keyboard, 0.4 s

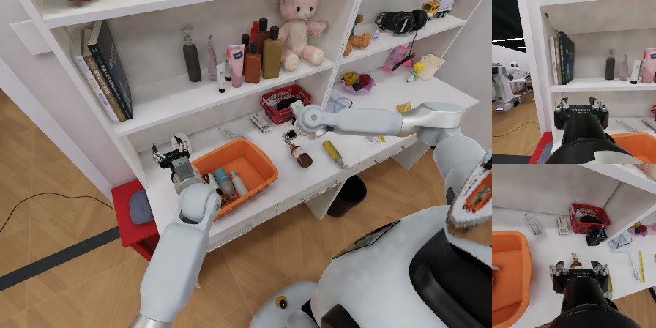R 217 730 727, 4 81 59, 91 -28 32, 85. L -269 552 524, -51 13 85, 86 3 52, 68. Camera 895, 0 79 61, 100 0 0

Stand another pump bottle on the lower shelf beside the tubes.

R> d32 f64 s29 k17 e1 l15 L> a56 f52 s80 k3 q14
